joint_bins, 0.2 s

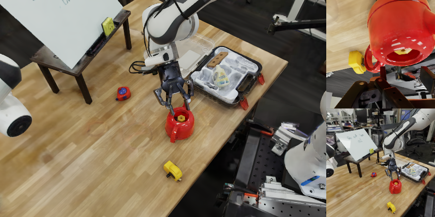R joints -54 44 43 -113 -5 107 -144, 433 -16 113, -52 49 -70, -69 -72 0, 50. Camera 283 457 807, 24 -53 -81, -91 -41 0

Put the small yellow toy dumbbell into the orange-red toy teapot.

128 126 129 129 129 126 128 150
